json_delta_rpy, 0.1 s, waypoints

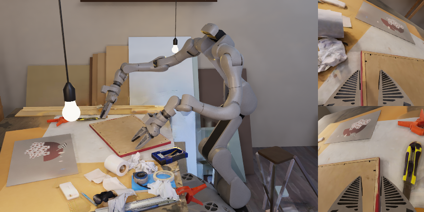R 671 -306 60, 52 45 -73, 26 -90 -36, 53. L 574 183 59, 65 -22 -73, 9 -93 37, 53. Camera 982 1685 855, -32 -88 -34, -94 34 0

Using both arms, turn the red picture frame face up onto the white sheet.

{"right": {"position": {"x": 0.7, "y": 1.9, "z": -12.0}, "rotation": {"roll": 0.0, "pitch": 0.9, "yaw": 0.0}, "grip": 0.46}, "left": {"position": {"x": 2.6, "y": 1.2, "z": -12.0}, "rotation": {"roll": 0.5, "pitch": -0.9, "yaw": 0.5}, "grip": 0.45}}
